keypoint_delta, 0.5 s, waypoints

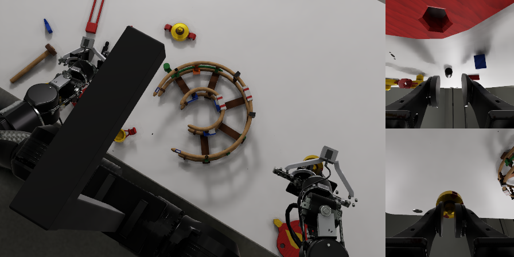R 263 992 116, 25 82 51, -90 1 43, 16. L -254 1168 459, 22 64 73, -96 0 28, 34. Camera 1193, 0 98 21, 100 0 0

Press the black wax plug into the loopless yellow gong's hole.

R500500500486500507514500493 L503518502496498501504498499
